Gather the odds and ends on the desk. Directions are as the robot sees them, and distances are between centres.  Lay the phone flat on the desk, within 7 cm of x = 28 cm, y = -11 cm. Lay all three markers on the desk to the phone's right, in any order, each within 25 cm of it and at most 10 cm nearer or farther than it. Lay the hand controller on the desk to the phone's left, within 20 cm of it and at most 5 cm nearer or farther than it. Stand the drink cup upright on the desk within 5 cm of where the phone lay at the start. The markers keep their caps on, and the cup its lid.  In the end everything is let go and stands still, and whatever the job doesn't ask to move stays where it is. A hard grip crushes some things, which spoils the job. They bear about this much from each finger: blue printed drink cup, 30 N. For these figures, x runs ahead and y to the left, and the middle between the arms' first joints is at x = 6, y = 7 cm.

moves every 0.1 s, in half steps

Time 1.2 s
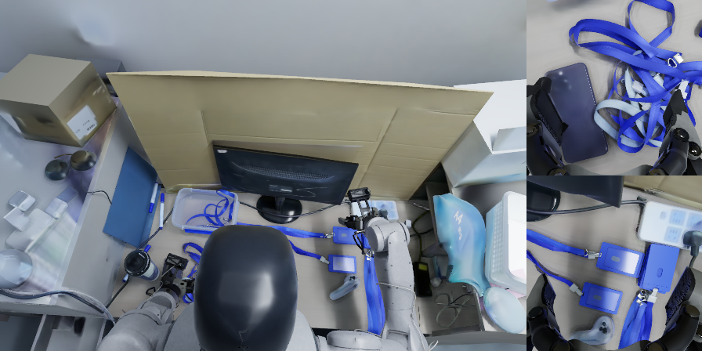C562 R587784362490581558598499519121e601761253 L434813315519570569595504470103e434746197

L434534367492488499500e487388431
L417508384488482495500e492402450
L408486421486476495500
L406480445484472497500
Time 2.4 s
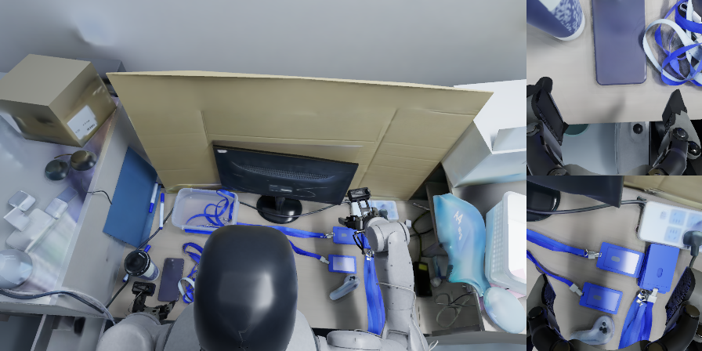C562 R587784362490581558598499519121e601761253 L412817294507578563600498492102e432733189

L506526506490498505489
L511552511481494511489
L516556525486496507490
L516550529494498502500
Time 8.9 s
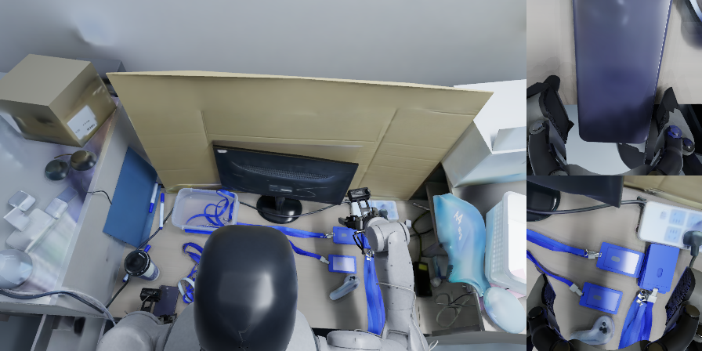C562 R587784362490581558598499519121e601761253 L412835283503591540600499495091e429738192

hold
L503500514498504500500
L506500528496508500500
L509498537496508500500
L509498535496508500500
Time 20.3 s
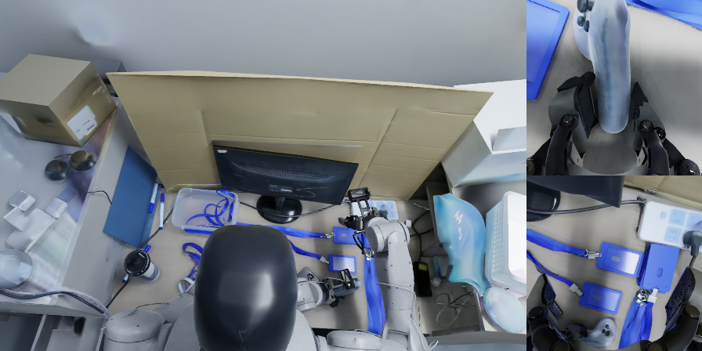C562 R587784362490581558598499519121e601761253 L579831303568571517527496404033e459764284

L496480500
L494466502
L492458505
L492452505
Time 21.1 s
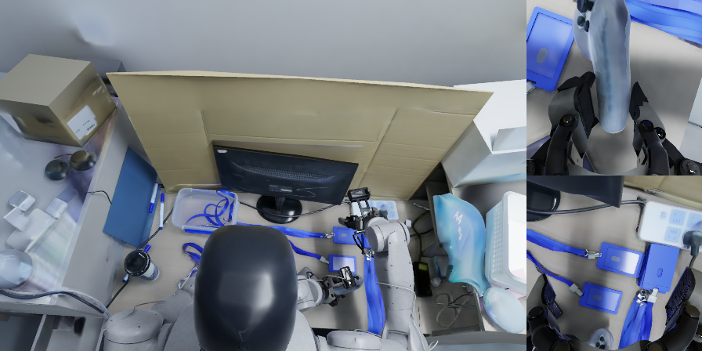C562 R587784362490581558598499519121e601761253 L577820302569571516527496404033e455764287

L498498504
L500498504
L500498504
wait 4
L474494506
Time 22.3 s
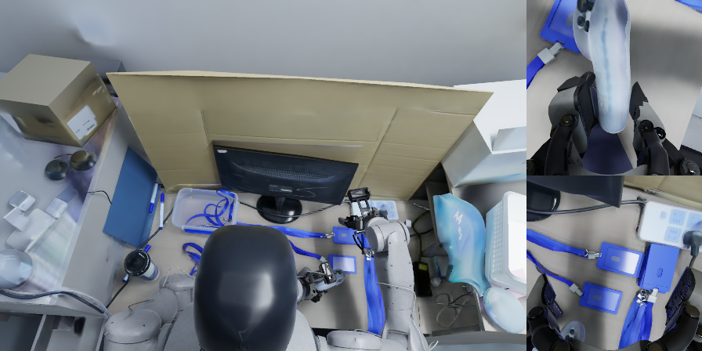C562 R587784362490581558598499519121e601761253 L557816306568571521532496405033e435767289

L369484512500490500490
L366492504500490500490e371502465
L364500502500490500490e370496452
L367514492498492500490
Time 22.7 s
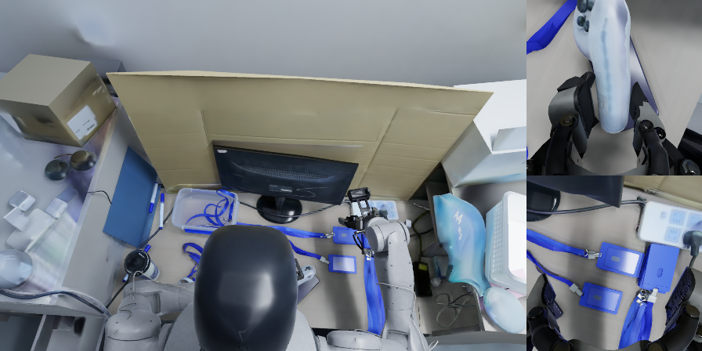C562 R587784362490581558598499519121e601761253 L530814308566571526539497408033e411766284

L371518492498492500490
L399530491498494500490
L429536491498496500490
L465544493
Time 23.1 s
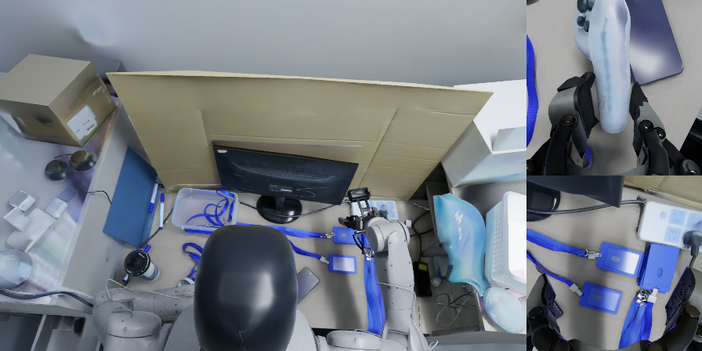C562 R587784362490581558598499519121e601761253 L513820308565571528543496410033e395761278

L487548493e500510476
L500544494e508514479
L504536494
L502526496
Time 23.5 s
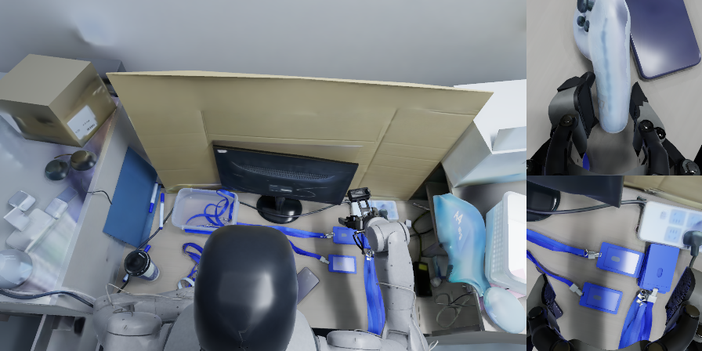C562 R587784362490581558598499519121e601761253 L512827308565571528543496410033e395763275

L502522496
L504512494500500500525
L504506494500500500525
L503502492500500498522
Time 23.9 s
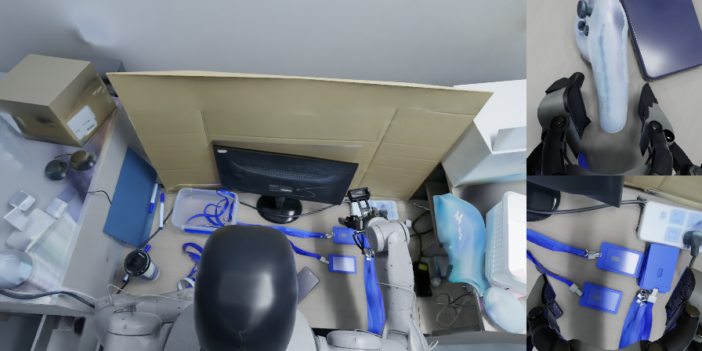C562 R587784362490581558598499519121e601761253 L512830308565571529543497410051e396763275

L501502492500502498505
L500504494
L498504494
L498504496
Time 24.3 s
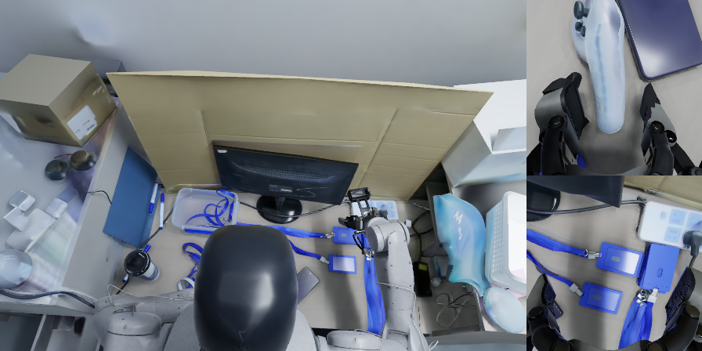C562 R587784362490581558598499519121e601761253 L512830307565570528543496410056e396763274

hold
hold
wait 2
L492482497
L483464493
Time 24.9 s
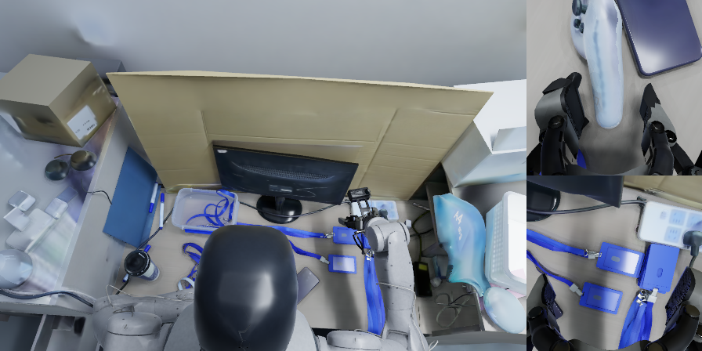C562 R587784362490581558598499519121e601761253 L511828306565570528542496409056e394762274

L477448492
L473442492500498500500
L463448515500484496505
L455456535501470492505
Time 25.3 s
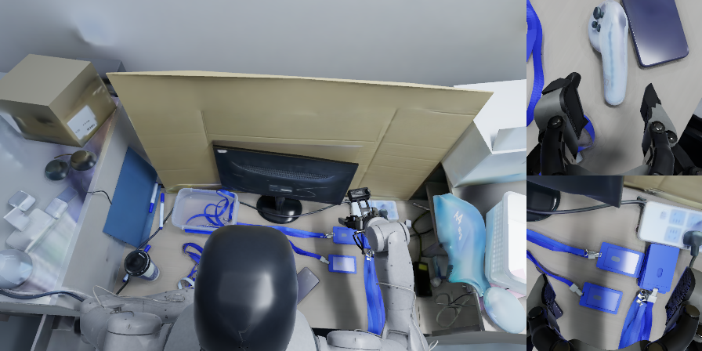C562 R587784362490581558598499519121e601761253 L504818308564569533549496413059e387758272

L442468556503458492510
L439474565505452490508
L433480565507448487512e482496447
L430484559507448487508e490500443
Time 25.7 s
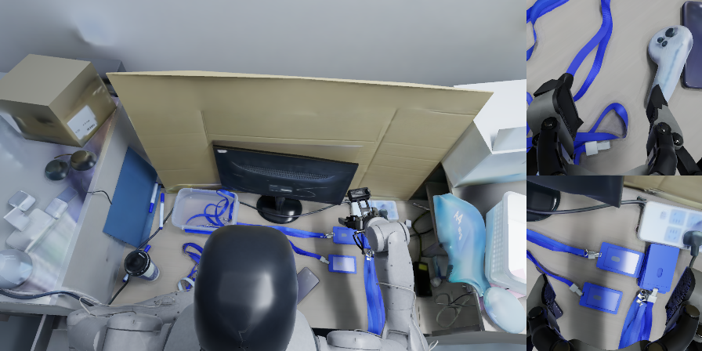C562 R587784362490581558598499519121e601761253 L493813319556563554572495431070e383756265

L419486544509448489514
L410484535511448489510
L399490514511452491515
L390490502513452491510e491482400
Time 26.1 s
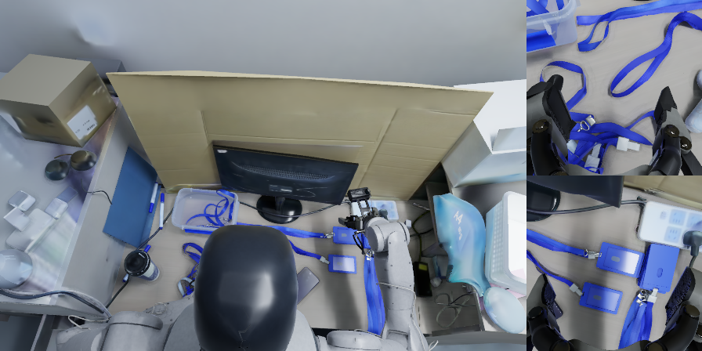C562 R587784362490581558598499519121e601761253 L472809328534552579593493465088e380753251

L383494485516456493516e495476384
L376496475516454495511
L373500465516456497515
L375498461516460499510
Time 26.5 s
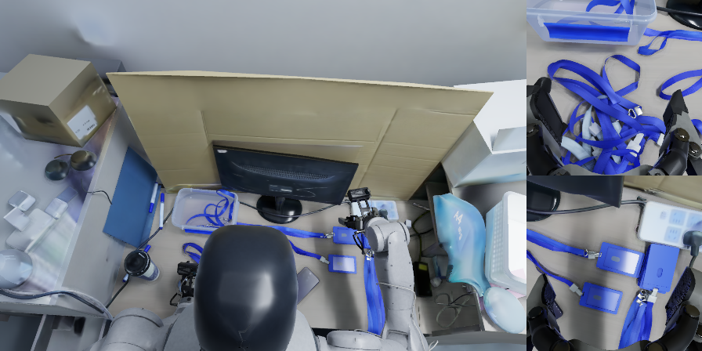C562 R587784362490581558598499519121e601761253 L448807323510539592599491493106e380747231

L372498455516462501513e528458390
L372494455516462503509e542460387
L366496446517464509509
L369492442519470511505
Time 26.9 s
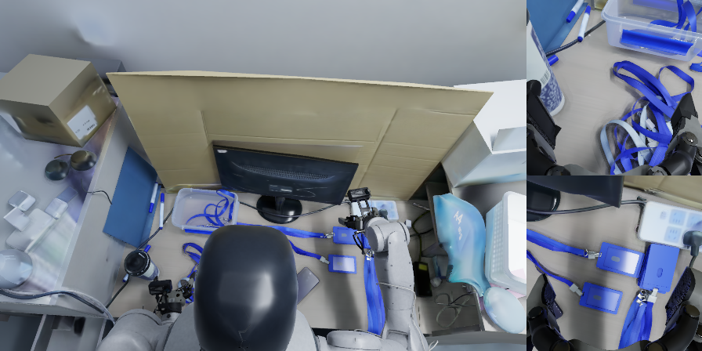C562 R587784362490581558598499519121e601761253 L426804316489527596599492514118e385740214

L380494445515478513500
L386492452513482515500e523464454
L415496486509490511500e516484475
L439502515505494508500
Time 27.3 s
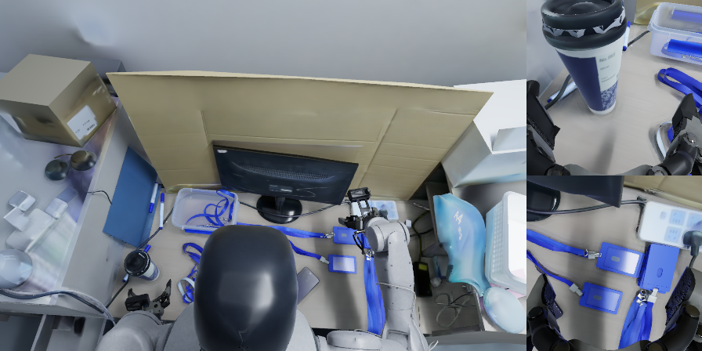C562 R587784362490581558598499519121e601761253 L405803308476516596597498525120e388734206

L469498520
L489498511
hold
hold
L480502522
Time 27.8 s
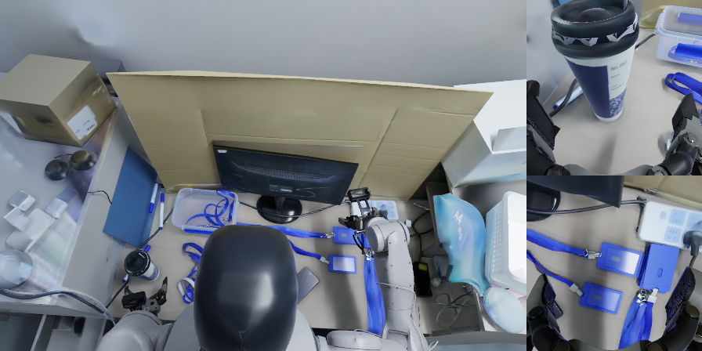C562 R587784362490581558598499519121e601761253 L401803310475515596597499525120e388734207

L461504539
L460500551502502500500
L472500552
L483500545
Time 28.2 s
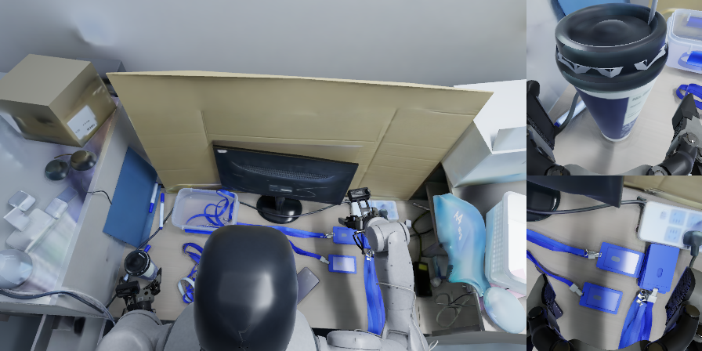C562 R587784362490581558598499519121e601761253 L395804319476515596597499525120e385736211

L489498537
L492500527
L494500523e504514506
L497500512502500500494
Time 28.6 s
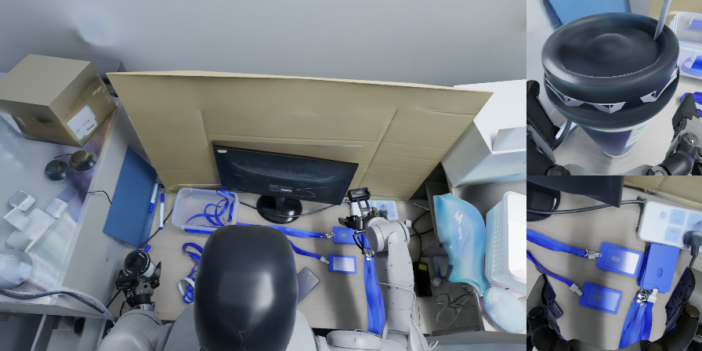C562 R587784362490581558598499519121e601761253 L394804324476514596597499524119e385738213

L498498504502498500494
L498498500500498500487
L500498502500498500487
L500498502500500500487
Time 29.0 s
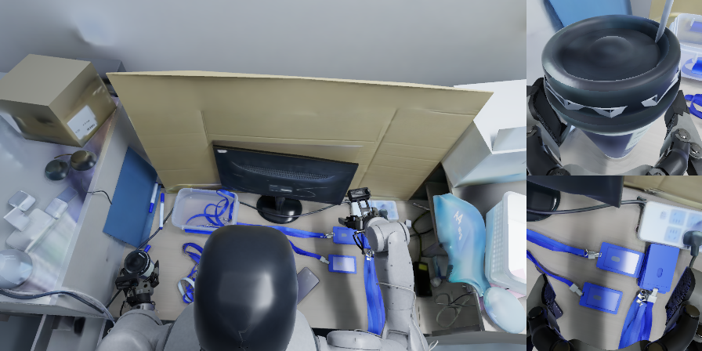C562 R587784362490581558598499519121e601761253 L393804324476514596597499525104e385739213

L500500500500500500487
L500500500500500500487
L500500500500500500487
L500500500500500500487
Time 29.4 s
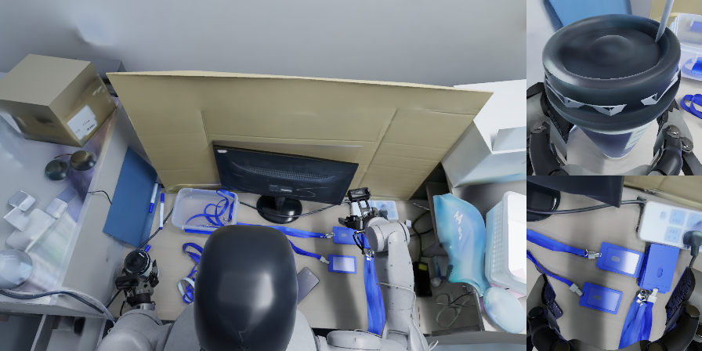C562 R587784362490581558598499519121e601761253 L394804324476514596597499525089e385739213

L500500500500500500487
L500500500500500500494
L500500500500500500494
L500500500500500500494
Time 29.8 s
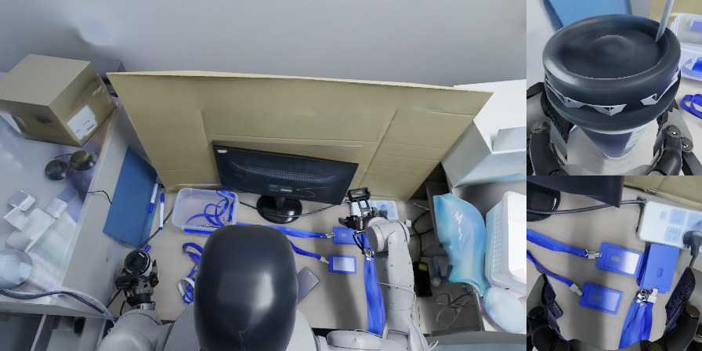C562 R587784362490581558598499519121e601761253 L394804324476514596597499525088e385739213

L500500500500500500504
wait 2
L502490500
L504480498
L508468497
L508464497500504500500
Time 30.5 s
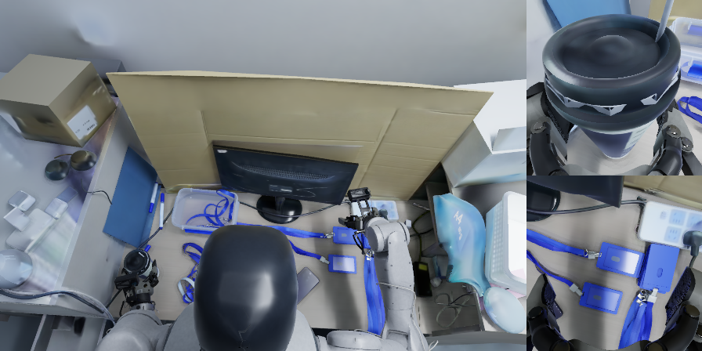C562 R587784362490581558598499519121e601761253 L395800324476515596597499525088e384737212

L506476500
L502490500
hold
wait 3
L525488490502512502500
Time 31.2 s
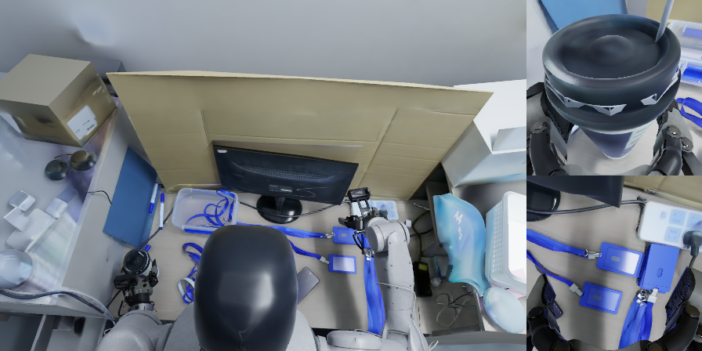C562 R587784362490581558598499519121e601761253 L396798323478514597598499522088e382734212

L549480478502526502500
L568488467500536502500
L573498462500538502500
L562512467498530500500
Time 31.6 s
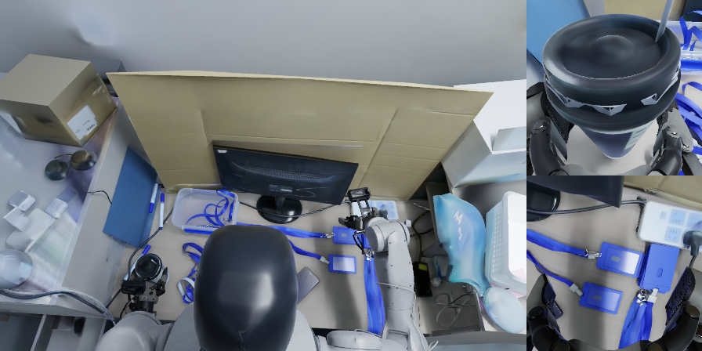C562 R587784362490581558598499519121e601761253 L409796318501513599600500499088e378728213

L546526475498522500500
L523532486500512500500e510518497
L506534498e518528495
L498528502
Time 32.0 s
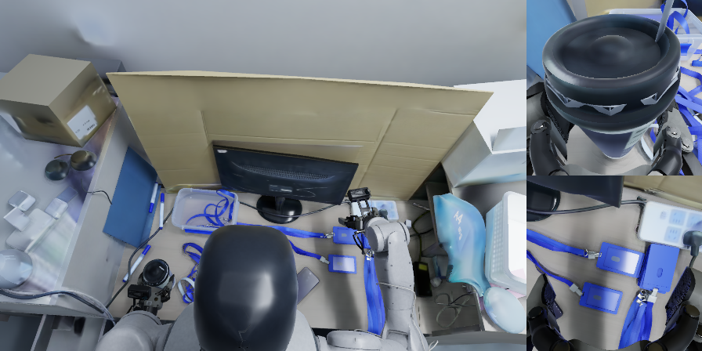C562 R587784362490581558598499519121e601761253 L413802315509513599600500491088e379730214

L500522502
L502510502500500500533
L502504500500500500533
L500502500500500500524
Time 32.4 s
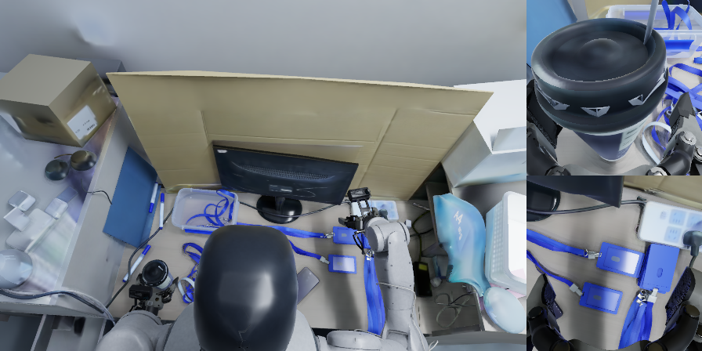C562 R587784362490581558598499519121e601761253 L413804315509513599600500491117e380732214

L500502500500500500506
hold
hold
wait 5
Le522506478
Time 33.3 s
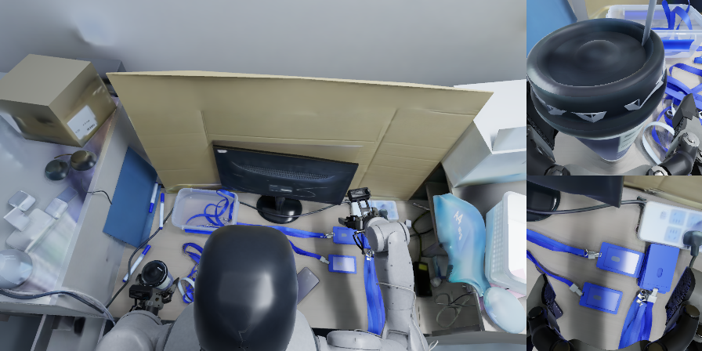C562 R587784362490581558598499519121e601761253 L413804316510513599600500490120e381732213

Le543510459
L494500498e554512450
L496500498e561514451
L496500498e569516451
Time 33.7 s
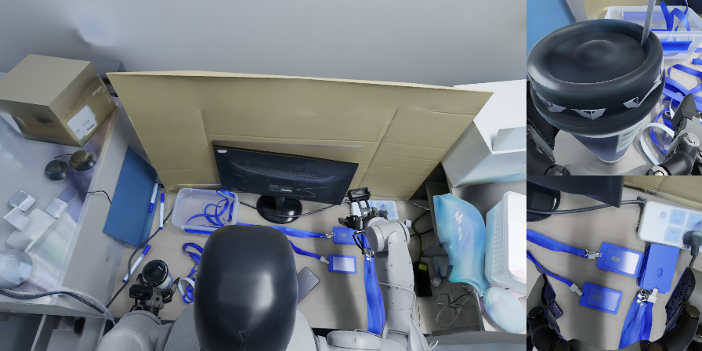C562 R587784362490581558598499519121e601761253 L414804316509513599600499491120e388734207

L496502498e577518452
L496502498e583520454
L496504496e589520457
L496504496e594522463
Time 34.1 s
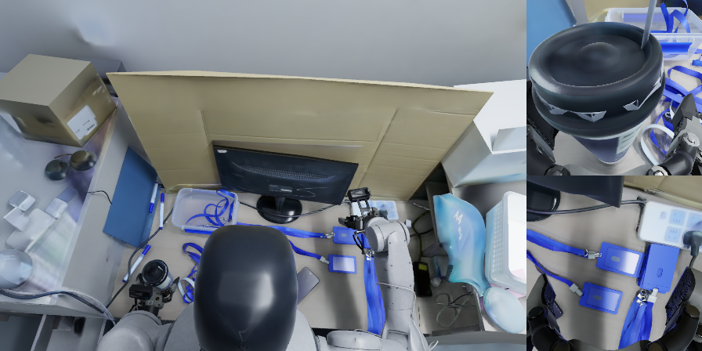C562 R587784362490581558598499519121e601761253 L413803316509512599600499491120e401738199

L498506496e596522469
L498504498e598524475
L498504498e599524483
L498504496e599524489
